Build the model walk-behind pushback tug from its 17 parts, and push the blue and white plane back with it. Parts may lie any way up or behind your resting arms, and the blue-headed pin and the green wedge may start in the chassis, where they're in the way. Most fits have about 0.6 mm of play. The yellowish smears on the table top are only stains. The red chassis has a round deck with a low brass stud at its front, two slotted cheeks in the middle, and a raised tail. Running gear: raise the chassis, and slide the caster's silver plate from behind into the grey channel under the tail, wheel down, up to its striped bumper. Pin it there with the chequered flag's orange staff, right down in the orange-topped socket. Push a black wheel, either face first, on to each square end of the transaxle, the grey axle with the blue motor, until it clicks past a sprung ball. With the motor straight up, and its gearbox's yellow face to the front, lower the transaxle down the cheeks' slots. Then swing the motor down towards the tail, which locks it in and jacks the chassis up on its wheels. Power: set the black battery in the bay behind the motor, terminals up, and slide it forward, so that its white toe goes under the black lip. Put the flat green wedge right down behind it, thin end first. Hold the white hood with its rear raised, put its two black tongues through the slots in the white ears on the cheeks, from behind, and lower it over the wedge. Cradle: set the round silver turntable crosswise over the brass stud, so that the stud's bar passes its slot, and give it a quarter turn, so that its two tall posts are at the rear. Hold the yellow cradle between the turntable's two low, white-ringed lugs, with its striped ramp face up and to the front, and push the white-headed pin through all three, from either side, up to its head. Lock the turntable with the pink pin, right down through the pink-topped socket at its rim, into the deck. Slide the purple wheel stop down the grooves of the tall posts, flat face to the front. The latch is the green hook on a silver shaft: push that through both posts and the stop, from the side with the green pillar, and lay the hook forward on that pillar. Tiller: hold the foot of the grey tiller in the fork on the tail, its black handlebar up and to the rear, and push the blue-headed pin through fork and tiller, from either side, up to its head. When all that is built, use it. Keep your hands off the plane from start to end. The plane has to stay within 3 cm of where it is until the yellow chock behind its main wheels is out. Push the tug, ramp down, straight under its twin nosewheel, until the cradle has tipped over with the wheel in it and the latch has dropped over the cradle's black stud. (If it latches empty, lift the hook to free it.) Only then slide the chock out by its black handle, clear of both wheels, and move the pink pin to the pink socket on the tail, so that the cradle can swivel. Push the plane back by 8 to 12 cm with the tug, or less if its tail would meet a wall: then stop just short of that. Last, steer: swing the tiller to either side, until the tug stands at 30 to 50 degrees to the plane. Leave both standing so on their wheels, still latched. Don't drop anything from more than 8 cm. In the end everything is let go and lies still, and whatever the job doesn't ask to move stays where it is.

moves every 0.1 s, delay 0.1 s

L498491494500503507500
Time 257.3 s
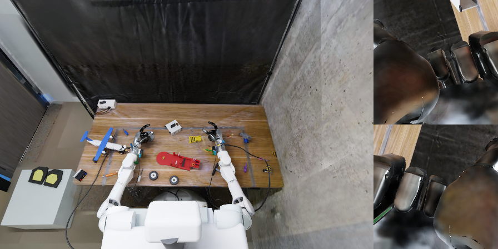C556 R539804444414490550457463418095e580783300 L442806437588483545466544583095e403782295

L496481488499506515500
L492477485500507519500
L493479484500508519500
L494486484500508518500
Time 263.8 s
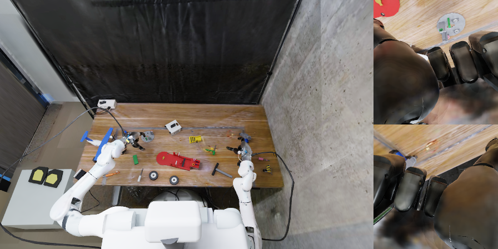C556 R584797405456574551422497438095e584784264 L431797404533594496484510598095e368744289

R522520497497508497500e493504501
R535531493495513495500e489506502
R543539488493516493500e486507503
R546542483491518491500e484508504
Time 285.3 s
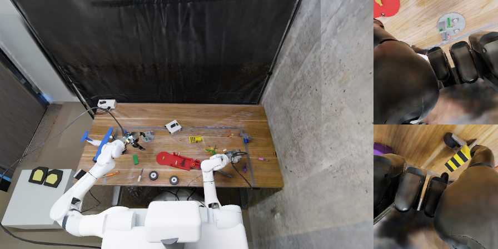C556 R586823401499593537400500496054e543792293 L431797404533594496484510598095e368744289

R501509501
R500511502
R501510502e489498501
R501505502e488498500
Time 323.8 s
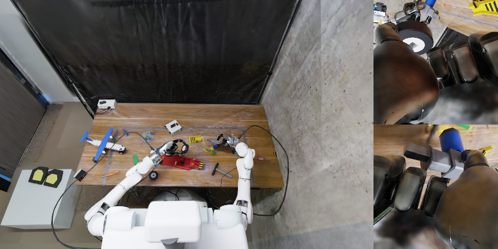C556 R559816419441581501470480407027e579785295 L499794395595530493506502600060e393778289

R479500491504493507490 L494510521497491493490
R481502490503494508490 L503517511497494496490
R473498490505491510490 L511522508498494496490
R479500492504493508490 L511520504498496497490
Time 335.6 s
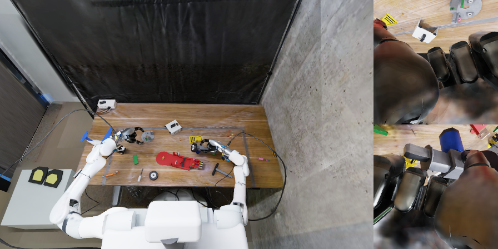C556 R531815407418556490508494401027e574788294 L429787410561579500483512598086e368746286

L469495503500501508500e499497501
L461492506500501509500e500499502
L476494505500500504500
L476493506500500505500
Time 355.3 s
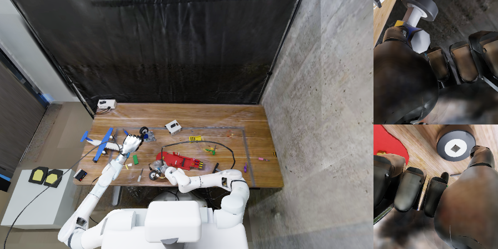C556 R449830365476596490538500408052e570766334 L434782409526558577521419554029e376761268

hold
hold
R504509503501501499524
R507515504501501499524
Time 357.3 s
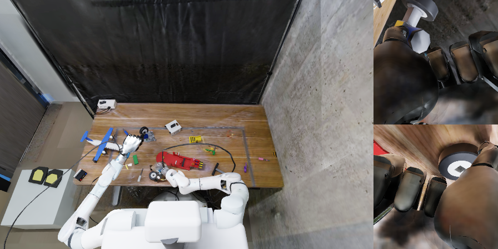C556 R449841367477597491538501407068e569769331 L434782409526558577521419554029e376761268

R500501500500500500460
R500501500500500500460
R500500500500500500460
hold
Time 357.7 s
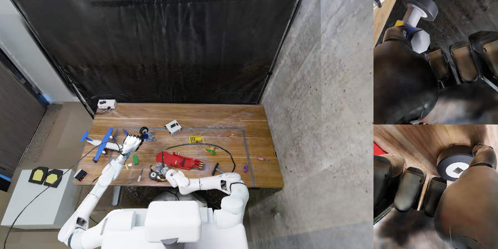C556 R449841367476597491538501407061e569769331 L434782409526558577521419554029e376762268

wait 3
R501486500 L504504498495499494490
R501471500 L509507497490498488490
R503460500 L512508495489498488490
R508457501 L512508494491499489490
R510463501 L510507495493500490490
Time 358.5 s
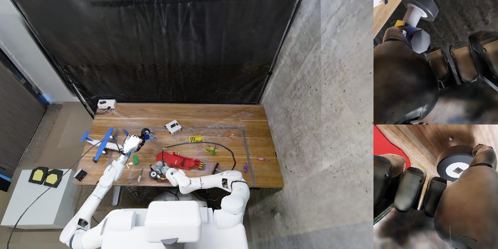C556 R451831365477597490537499407061e571766334 L436783408532563571508423564029e377764267

R512464501 L510508496492500491490
R515464500 L510508496492499491490
R516462500e517487501 L510506496493499491490
R517461501e517488500 L510506496492499490490
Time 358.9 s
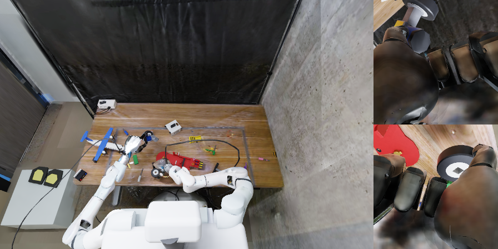C556 R457819364477597490538499407061e577760336 L439786407540565565497430571029e379766266

R516462500 L510507496492499490490
R517462500 L510506496493499490490
R516461502 L510507496492499490490
R516461503 L510507496492499490490
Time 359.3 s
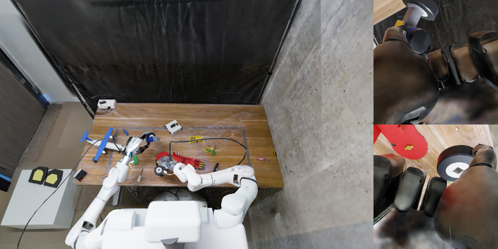C556 R464806363477597490538499407061e583755336 L442788406548565559486439578029e382769265

R516461504502501500490 L510506496492499490490
R515460505e511487500 L511506496492500490490
R514460505e511489498 L511506496493500491490
R514461506 L511506496493499491490
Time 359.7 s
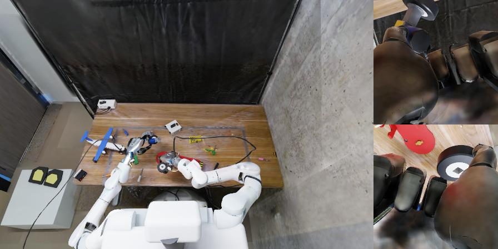C556 R470792363478597490537499407061e588748337 L445791405556564553477450584029e384771264

R515462506 L511506496492499490490
R514460508 L511506496492499490490
R514459509503501500490 L510506496493499490490
R513460511503501500490 L511505496493500490490
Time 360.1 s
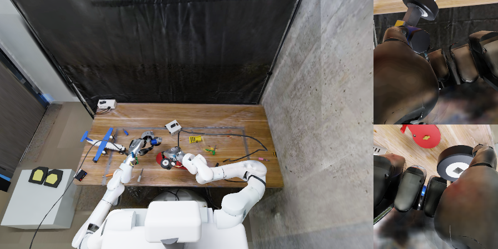C556 R476779365478597490537499407061e593743337 L448793405563561548470463588029e387774263

R512459512e506490499 L511506495492500490490
R513459514e506492498 L511505496492499490490
R511462516 L511505496492499490490
R510464519 L512505495493500490490
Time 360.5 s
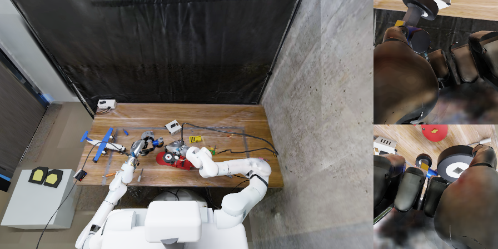C556 R481765368478597491537499407061e595737337 L451795404571556543464477590029e390777262

R510462521503501500490 L511505495493500490490
R507465527503502500490 L511506496492500490490
R503468531 L511506496492499490490
R500471531 L512504496493499490490
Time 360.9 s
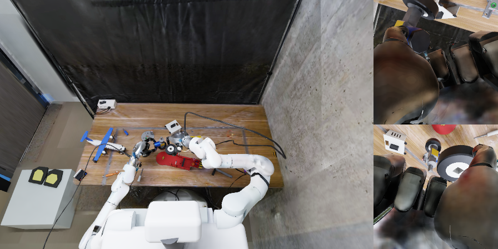C556 R484753376478597492536500407061e595732339 L453798403578550538460492591029e394779262

R494480533502501500490 L509502496496500494490
R489490536 L506501497
R487497535 L504500498
R484505532501500499490 L504500498
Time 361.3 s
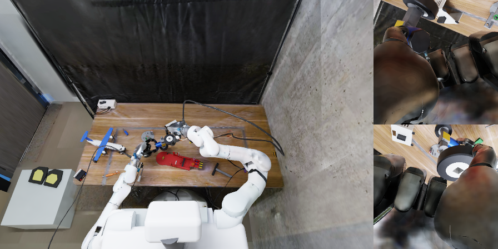C556 R481747389479597493535501406061e591729343 L455799402580546537459499591029e396780261

R482512530 L504500498
R481516524 L504500498
R482517521 L503499498
R483517518 L502499499
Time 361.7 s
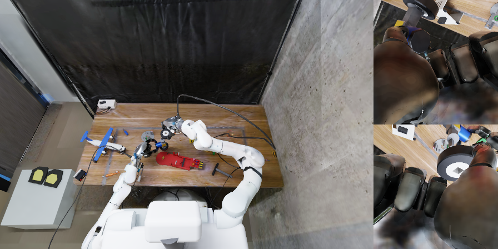C556 R474752399479598494535502406061e585730347 L456799402581546537459499591029e396780261

R486516514501501500490
R489513511
R491511508
R494510506
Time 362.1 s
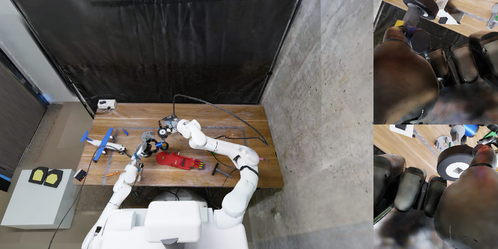C556 R469758405479598495534502406061e580733349 L456798402581546537459499591029e396780261

R496509505
R497507504
R497506504
R497506503
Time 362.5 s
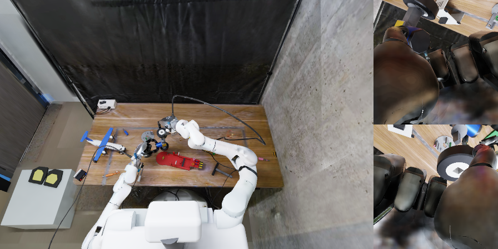C556 R468762406479598495534502406061e578734349 L456798402581546537459499591029e396780261

R497506503
R497505503
R498502502
hold
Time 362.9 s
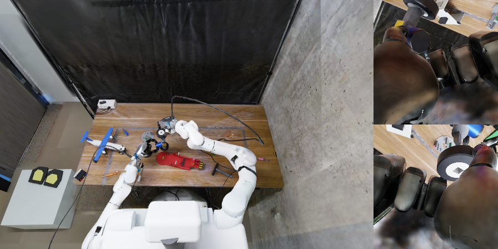C556 R467764407479598495534502406061e578735349 L456798402581546537459499591029e396780261

R500498501
R500498501
R500498501
R500498501
hold
R500503501500507500490
R499508500500514501490
R495514494500511501490
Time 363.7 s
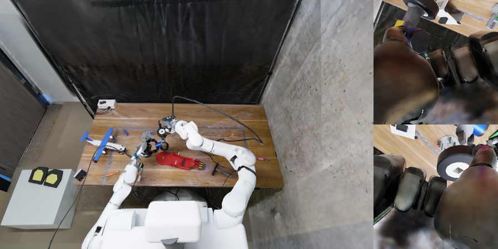C556 R468765409478598497526503403061e577736350 L456798402581546537459499591029e396780261

R494516492500505500490
R497515495500504500490
R498512497
R498510497
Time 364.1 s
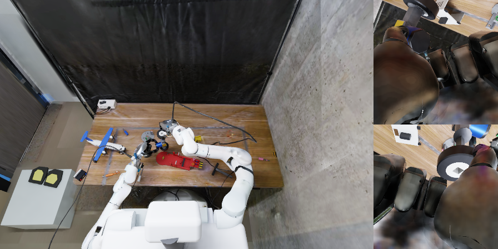C556 R467769408477597500516504401061e573738350 L456798402581546537459499591029e396780261

R499509498
R500510498
R501510499
R501508499
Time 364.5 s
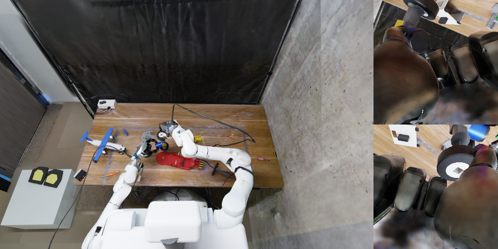C556 R466772407477597500516504401061e573740350 L456798402581546537459499591029e396780261

R501505499
R501503500e498506498
R500502500e498505499
R499502499
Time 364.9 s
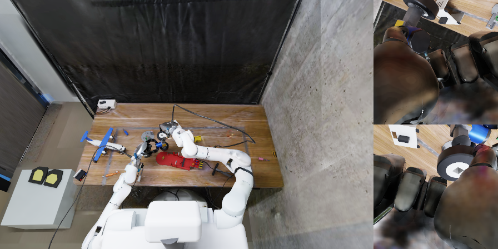C556 R467774408478597500516504401061e573741349 L456798402581546537459499591029e396780261

hold
hold
R500501500
R501503499
R501505499
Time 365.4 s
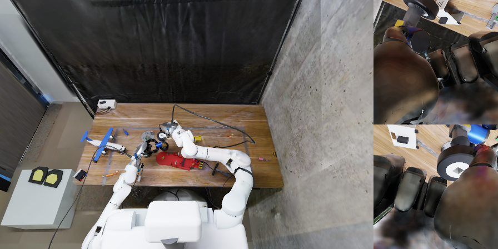C556 R466774407477597500516503401061e573742349 L456798402581546537459499591029e396780261

R500505499
R500505499
R500504500
R500505500
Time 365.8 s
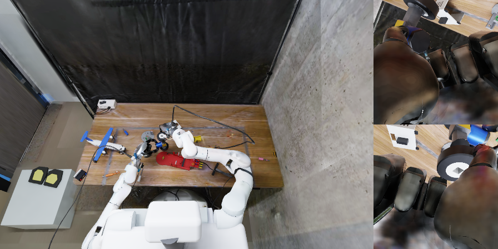C556 R466775407477597500516503401061e573743348 L456798402581546537459499591029e396780261

R501506500
R501508500
R501509500
R501508499
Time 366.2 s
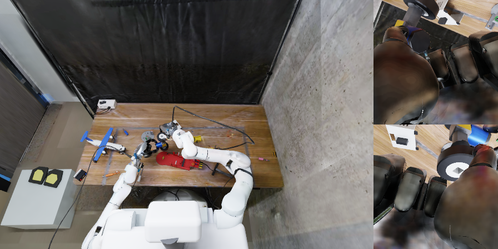C556 R466777407477597500516504401061e573744348 L456799402581546537459499591029e396780261

R500500500 L501498500
R500500500 L502497500
L501498500
hold
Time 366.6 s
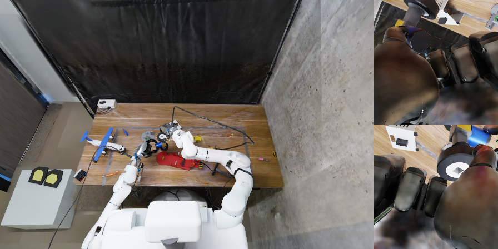C556 R466777407478597500516503401061e573744348 L456799402581546537459499591029e396780261

hold
R500503500
R500506500
R500508500
R500509500
R500509500
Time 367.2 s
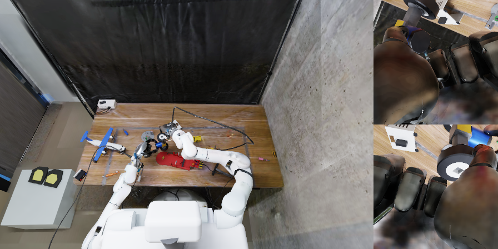C556 R466779408477597500516503401061e573745347 L456799402581546537459499591029e396780261

R500510500
R501510500
R501510500
R501506500
